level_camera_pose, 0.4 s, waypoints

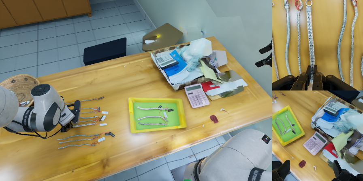R 501 469 489, -41 88 25, 54 2 84, 89. L -364 849 355, -1 100 0, 10 0 -100, 9. Camera 862, 0 82 57, 100 0 0
R625617372459588525554502584089 L409712339499600500510500400009

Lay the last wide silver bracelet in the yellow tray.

R625617372458588525554502584089 L420675340499600500510500400000
